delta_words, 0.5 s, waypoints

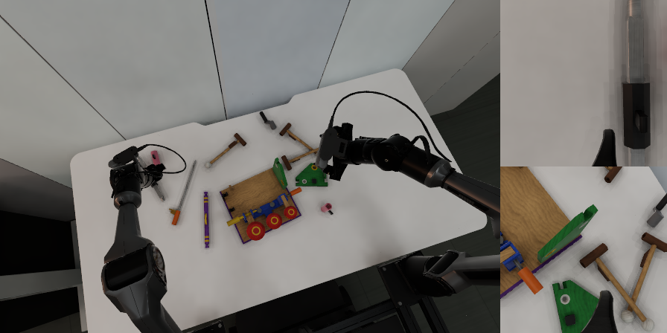R 198 688 267, -44 82 36, 23 -29 93, 72. L -334 861 233, -14 96 22, 83 -1 55, 44. Camera 916, 0 95 31, 100 0 0

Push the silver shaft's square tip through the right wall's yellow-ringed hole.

R right 0 L left 5 down 38 away 8 tipaway 1 tipright 2 open 1
